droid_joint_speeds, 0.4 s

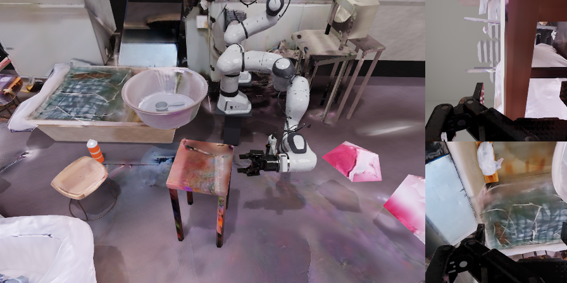R joints -6 -63 -6 -161 0 127 -10, 348 -248 714, 49 1 -87, 4 100 4, 88. L joints -17 -84 113 -81 -16 104 20, -74 844 496, 99 16 1, 1 0 -100, 88. Camera -31 1610 1371, 7 -71 -70, -99 -10 1

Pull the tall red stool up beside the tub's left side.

[0.00, 0.00, 0.00, 0.00, 0.00, 0.00, 0.00, 0.00, -0.11, 0.09, 0.02, -0.21, -0.14, 0.26, 0.09, 0.05]
